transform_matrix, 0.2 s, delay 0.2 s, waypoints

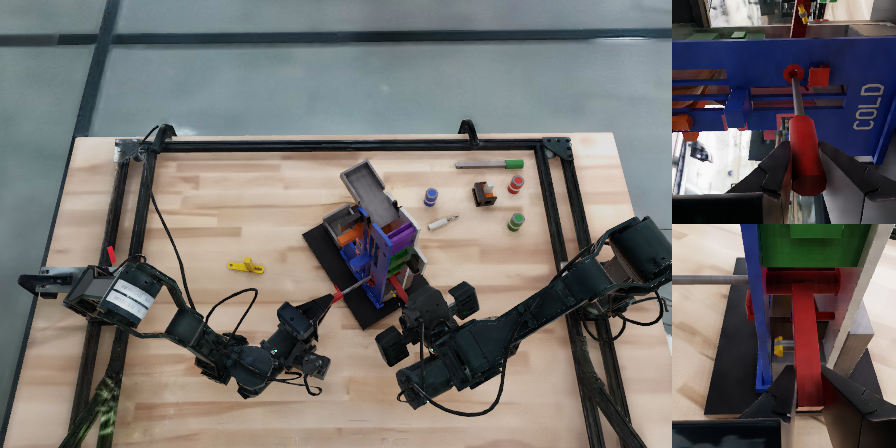R -15 -104 96, 72 42 -56, 51 -86 1, 12. L -17 37 107, 73 -69 0, 1 0 -100, 14. Camera -310 11 1041, 43 1 -90, 0 -100 -1
right matrix: 0.471 0.515 0.716 -0.015 0.296 -0.857 0.421 -0.104 0.831 0.013 -0.556 0.096; gripper: 0.012
left matrix: -0.689 0.006 0.725 -0.017 -0.725 0.004 -0.689 0.037 -0.007 -1.000 0.002 0.107; gripper: 0.014

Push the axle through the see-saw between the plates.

right matrix: 0.484 0.516 0.707 -0.016 0.298 -0.857 0.421 -0.104 0.823 0.007 -0.568 0.097; gripper: 0.000
left matrix: -0.690 -0.006 0.724 -0.016 -0.724 0.003 -0.690 0.031 0.001 -1.000 -0.007 0.107; gripper: 0.000
